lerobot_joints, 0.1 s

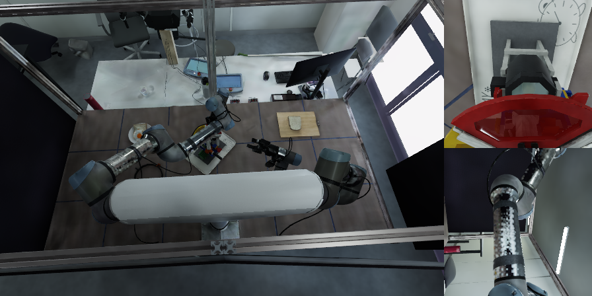R joints 34 -85 109 28 90 -68, 378 -203 471, 34 92 21, -8 -19 98, 87. L joints -47 -179 -37 -55 -124 4, 591 22 264, -38 32 -87, -64 -77 -1, 8. Camera -192 -6 1651, 42 -3 -91, -7 -100 0
{"right_j1.pos": 34.5, "right_j2.pos": -85.1, "right_j3.pos": 109.2, "right_j4.pos": 27.9, "right_j5.pos": 90.2, "right_j6.pos": -68.2, "right_grip.pos": 99, "left_j1.pos": -46.7, "left_j2.pos": -179.4, "left_j3.pos": -36.5, "left_j4.pos": -55.1, "left_j5.pos": -123.8, "left_j6.pos": 4.5, "left_grip.pos": 9}

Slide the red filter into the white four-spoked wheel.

{"right_j1.pos": 34.5, "right_j2.pos": -85.1, "right_j3.pos": 109.2, "right_j4.pos": 27.9, "right_j5.pos": 90.2, "right_j6.pos": -68.2, "right_grip.pos": 100, "left_j1.pos": -46.4, "left_j2.pos": -178.8, "left_j3.pos": -37.9, "left_j4.pos": -54.3, "left_j5.pos": -123.8, "left_j6.pos": 4.3, "left_grip.pos": 0}
